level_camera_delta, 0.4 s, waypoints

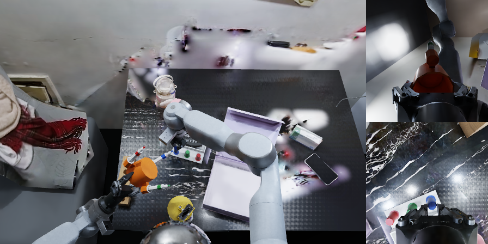R -14 1295 592, -2 100 3, -78 -4 62, 20. L -127 1024 371, 70 -59 41, 56 80 21, 84. Camera 1344, 1 87 49, 100 -1 0

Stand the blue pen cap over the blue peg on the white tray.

R500509500500500500480 L500500500500500500459
